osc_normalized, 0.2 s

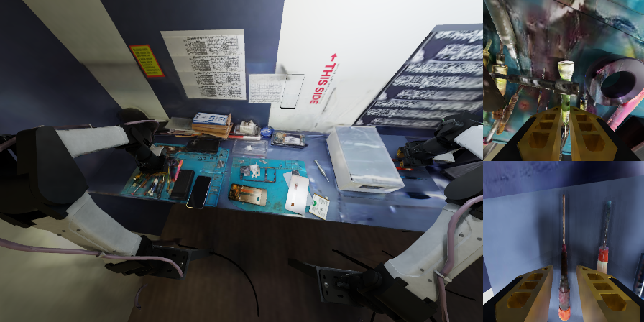R 457 -635 19, 24 -24 -94, -97 3 -26, 27. L 320 423 15, -3 -1 -100, 30 -95 0, 6. Camera 76 5 554, 52 10 -85, 10 -99 -5

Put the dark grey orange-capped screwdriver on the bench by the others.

[0.005, -0.003, 0.023, -0.001, -0.001, -0.014, 0.40, 0.014, 0.003, 0.027, 0.013, 0.015, 0.013, 1.00]
